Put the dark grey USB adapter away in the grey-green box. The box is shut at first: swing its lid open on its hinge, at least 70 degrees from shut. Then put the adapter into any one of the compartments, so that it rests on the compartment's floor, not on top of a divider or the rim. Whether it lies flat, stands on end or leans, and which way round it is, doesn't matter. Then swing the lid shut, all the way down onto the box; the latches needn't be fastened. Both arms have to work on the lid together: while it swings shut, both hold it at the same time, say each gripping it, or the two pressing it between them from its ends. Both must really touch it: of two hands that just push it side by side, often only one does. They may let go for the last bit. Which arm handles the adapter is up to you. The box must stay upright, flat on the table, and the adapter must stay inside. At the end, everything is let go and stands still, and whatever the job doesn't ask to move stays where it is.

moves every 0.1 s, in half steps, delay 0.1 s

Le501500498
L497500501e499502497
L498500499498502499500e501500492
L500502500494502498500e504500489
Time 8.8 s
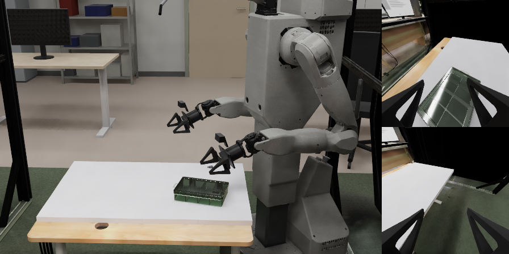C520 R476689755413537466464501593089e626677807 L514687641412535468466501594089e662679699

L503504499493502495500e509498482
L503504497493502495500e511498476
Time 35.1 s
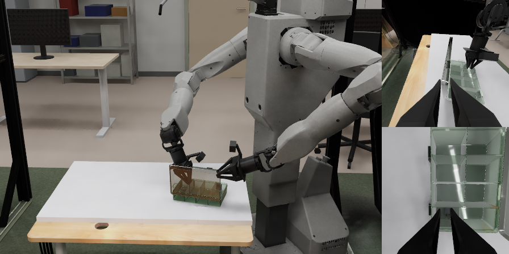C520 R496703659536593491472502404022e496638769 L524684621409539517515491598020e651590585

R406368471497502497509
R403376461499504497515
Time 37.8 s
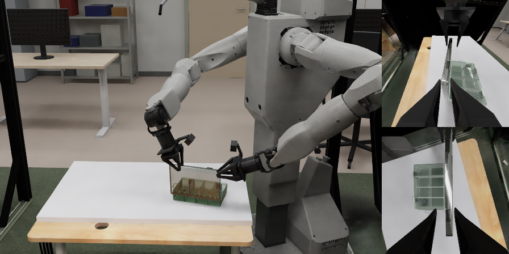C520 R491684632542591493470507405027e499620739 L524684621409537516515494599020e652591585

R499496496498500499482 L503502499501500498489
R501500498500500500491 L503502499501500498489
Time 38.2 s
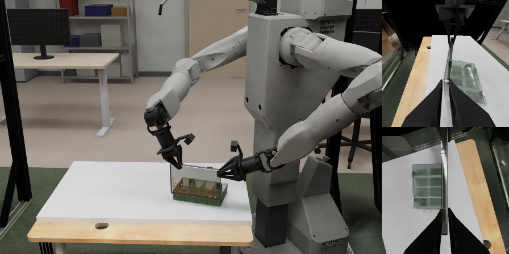C520 R491683632542591493470506405012e499620739 L525684621409537516515494599013e651590585

hold
L496498499
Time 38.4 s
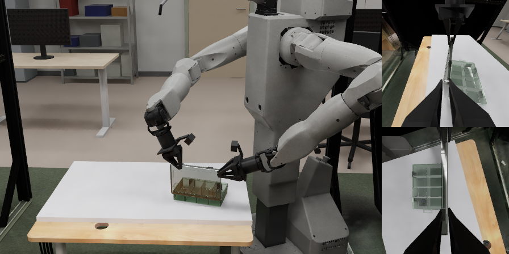C520 R491683632542591493470506405012e499620739 L525684621409538516515494599013e651590585

R502498507490500503506 L503500510492502504505
R505498517483500505500 L506498519483502507500
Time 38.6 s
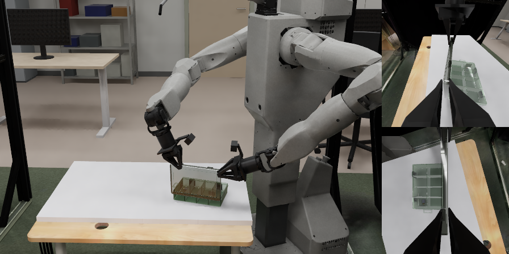C520 R491683632539591492470504405012e498620741 L525684621409537516516496599013e652591585

R512496532470500506500 L509498535473504511500
R515502546466498505500 L513498552467508514500
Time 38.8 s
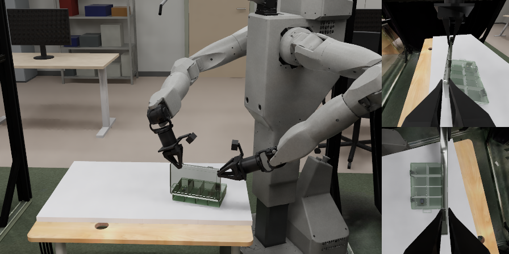C520 R491682633537591483470494405012e495622748 L525683622407536512516508598013e654594586

R514502539473498503500e473518594 L510500538482506508500
R512504545471500504500e478520596 L510504542482506508500
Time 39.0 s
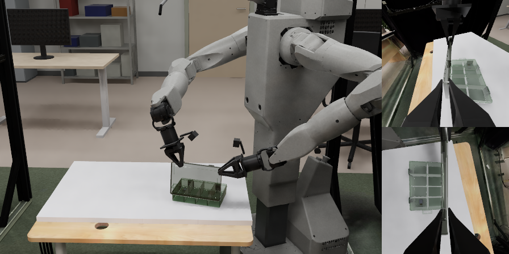C520 R493683637536590474471484405012e492624757 L527684627406533511518517597013e656597588

R510506544466500507500 L510506542468506512500
R507504534475500506500 L507504532480504510500
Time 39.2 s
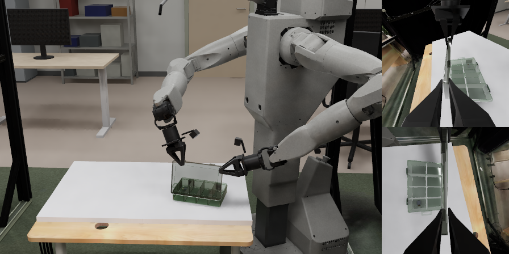C520 R493683639531588464473471408012e490626767 L528684629405530508518531593012e659602590

R510514542473500503500 L510512542483506507500
R506514543465500509500 L509514541468508507500
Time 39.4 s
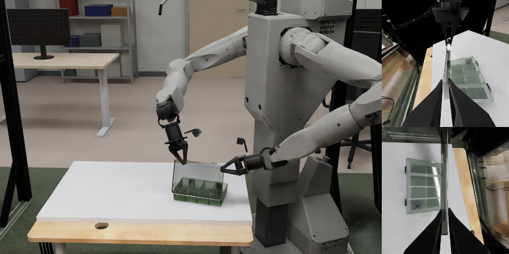C520 R495684643532584457474464410012e490629775 L529685633405529509519536591012e662607592

R511518546460500511500 L510518548462510512500
R511528557462502505500 L512522551464508511500
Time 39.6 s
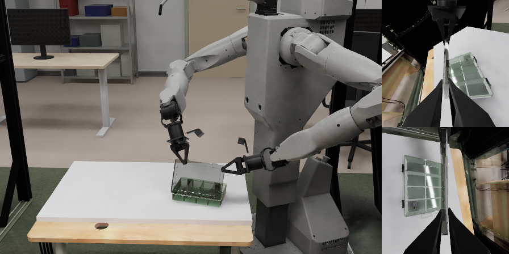C520 R496686647527577442478446419012e491633787 L531687637403525507520554582012e666613596

R509530552461502509500 L509526546464508511500
R508534550461500509500 L507530541462508510500
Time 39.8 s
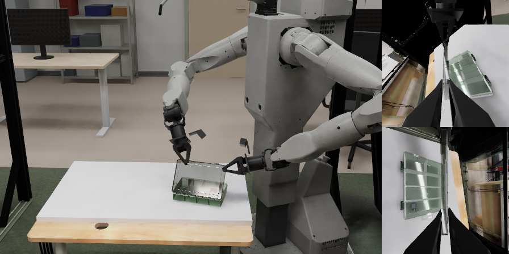C520 R497688651525570434479437425012e493636794 L532689640403523506520563575012e668617598

R509538546461500509500 L505532540462510510500
R508542543461502509500e547550576 L505532540462510510500
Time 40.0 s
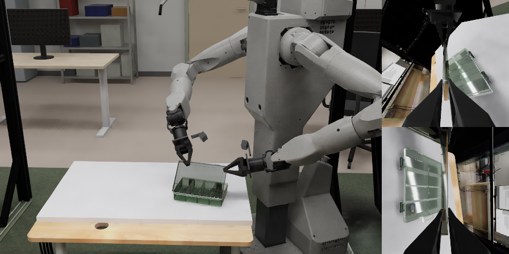C520 R499691654523560424482426436012e497640803 L533692644402520506519574564012e669622601

R507544539462502510500e551550565 L502536535461508507500
R504548537462502512500 L503538533460506505500
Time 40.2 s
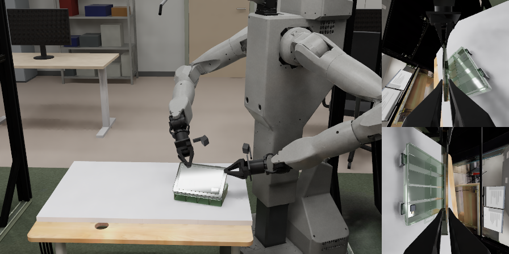C520 R499694657521550416485416447012e501644809 L533695647402518505518583552012e670627604

R507552532462500512500 L501540532460504505500
R506552530462500512500 L499542527460504505500
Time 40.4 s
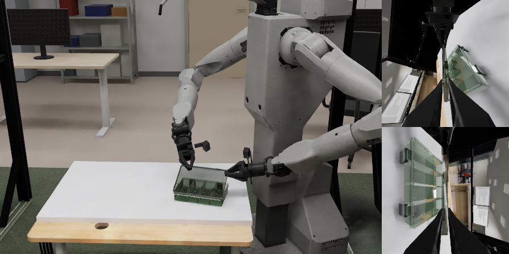C520 R500698660519537409489409461012e506649813 L534698649401517504517591538013e671631607

R505546523469500508500 L497538520467504503500
R505542517476500506500 L497532514474502501500
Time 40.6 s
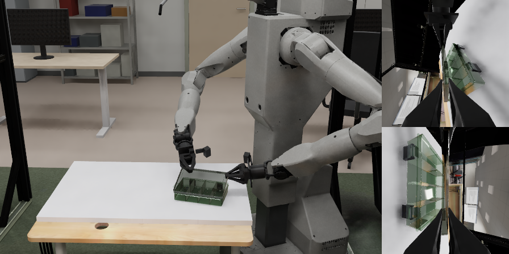C520 R501703663517523404493403476012e510652816 L535703652401515503515596524013e671636610

R500520506492500504518 L493510508486502497517
R497504501506500502518 L489494502497502490517
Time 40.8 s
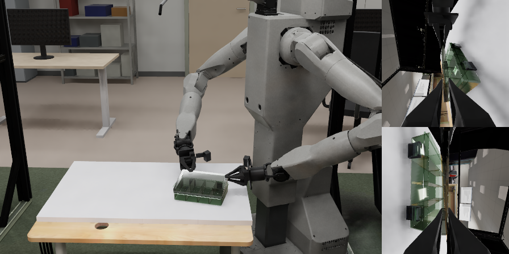C520 R501705664517521404494403478017e511653816 L535705653401517502517596521017e670636610

R494490500522498504520 L491484495500506477520
R490482503531498507510 L494480494500510464511
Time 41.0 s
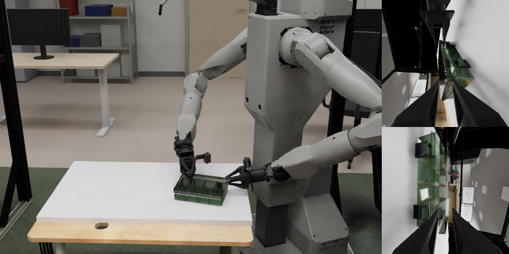C520 R501706663518529406495405470032e510652815 L536706652404526503526594521031e669633607

R484480515535496508507 L505480487498512457508
R478488531535496508500 L517486483498512457500
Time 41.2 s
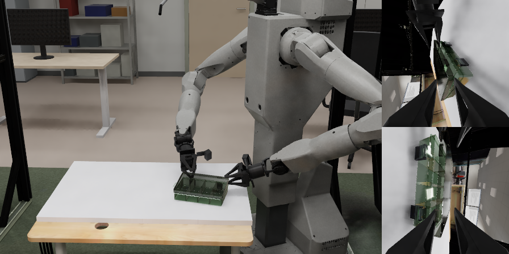C520 R501702664519543412499410456037e506648815 L537705651411545508546587520038e666624600

R472484543525498507500e486472527 L528480480498510470500
R474480548516500504500e497478539 L535472479497506484500
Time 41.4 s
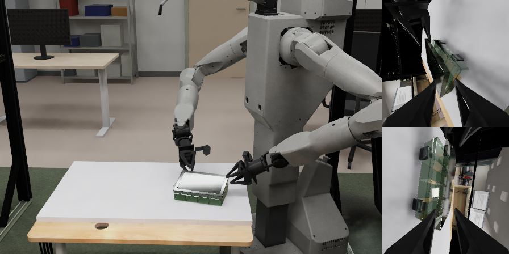C520 R499701666519550415502414450038e505646817 L539703649415552510553582519038e664617596

R487492536506502500500 L522480487496504492500
R495502520 L513500500498504495500
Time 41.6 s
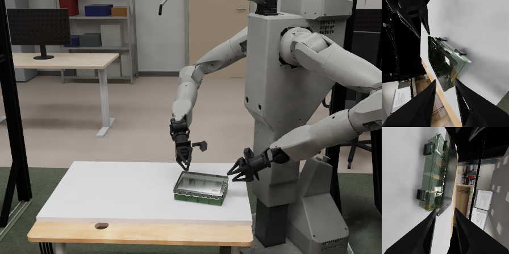C520 R495700671517552416501415447038e504644820 L541700646417555510555582516038e662609592

R502504505 L502504505
R506504502 L500502506
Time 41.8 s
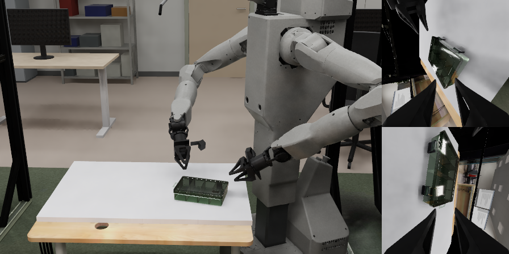C520 R495700672517552416501415447038e504644821 L541700647417555510556581516038e661608592

R506504502
R504504501
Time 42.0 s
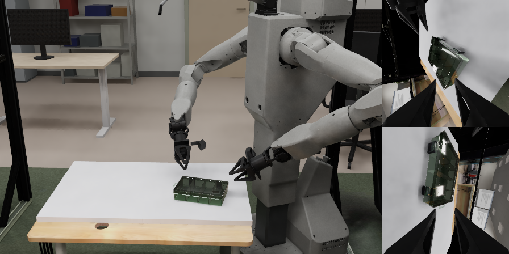C520 R495700672517552416501415447038e505644821 L541700647417555510556581517038e662608592

R502504501
hold
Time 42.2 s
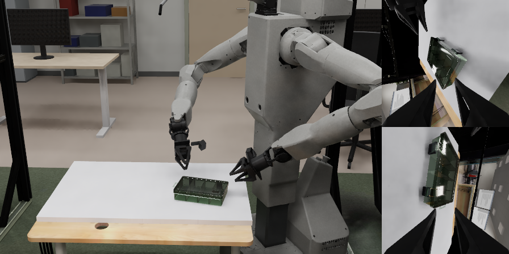C520 R495700672517552417501415447038e505644821 L542701647417555511556581517038e662609592

hold
hold
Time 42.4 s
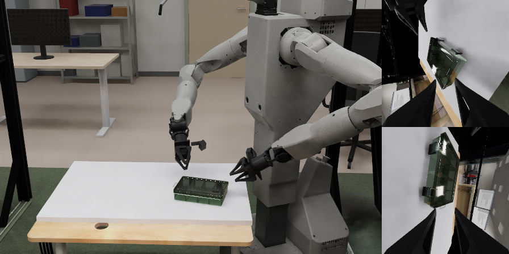C520 R495700672517552417501415447038e505644821 L542701647417555511556581517038e662609592

hold
hold
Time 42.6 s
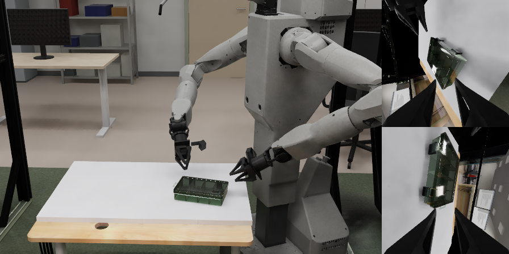C520 R495700672517552417501415447038e505644821 L541700647417555511556581517038e662609592

hold
hold
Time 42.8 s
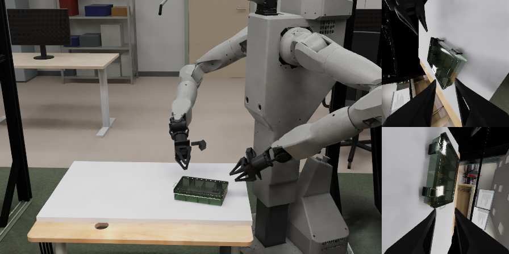C520 R495700672517552417501415447038e505644821 L541700647417555511556581517038e662609592

hold
hold
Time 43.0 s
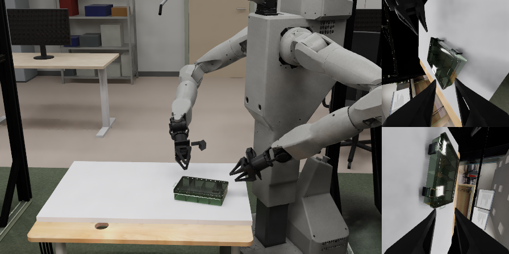C520 R496700672517552417501415447038e505644821 L541700647417555511556581517038e662609592

hold
hold
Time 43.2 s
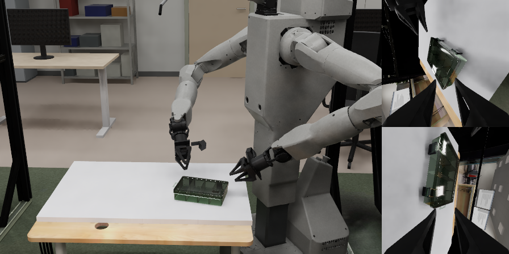C520 R496700672517552417501415447038e505644821 L541700647417555511556581517038e662609592

hold
hold
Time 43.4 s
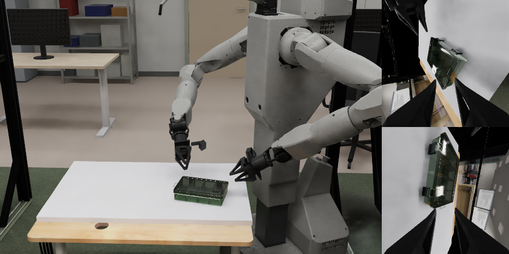C520 R496700672517552417501415447038e505644821 L541700647417555511556581517038e662609592

done
